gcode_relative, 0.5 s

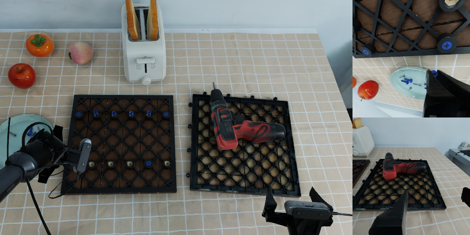R 168 -331 135, 91 -15 -38, -14 -99 6, 100. L 320 273 54, 29 24 -93, -94 24 -23, 12. Camera -3 13 863, 47 -9 -88, -7 -100 7

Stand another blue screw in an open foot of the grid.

T2 G91 G1 X-20.9 Y-132.2 Z12.7 A-36.6 B-6.9 C7.9 S9.3
